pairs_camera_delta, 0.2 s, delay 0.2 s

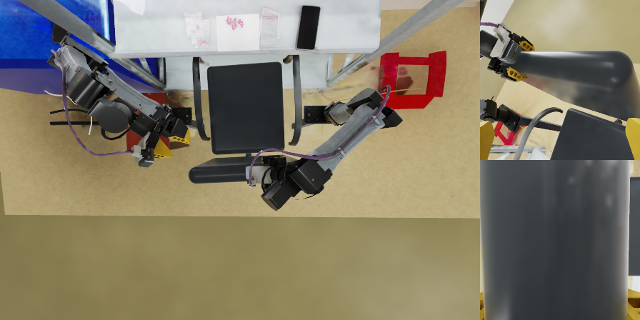R 88 39 716, -35 -6 94, -5 -100 -8, 58. L -183 -36 591, 69 52 50, -71 36 61, 92. Camera 866, -4 8 -100

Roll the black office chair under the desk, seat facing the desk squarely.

R: position x=-12 y=-75 z=-13 rotation rx=+0.6 ry=-0.9 rz=+3.3 grip=-40 | L: position x=+1 y=+5 z=-22 rotation rx=-4.0 ry=+4.1 rz=+0.9 grip=+1
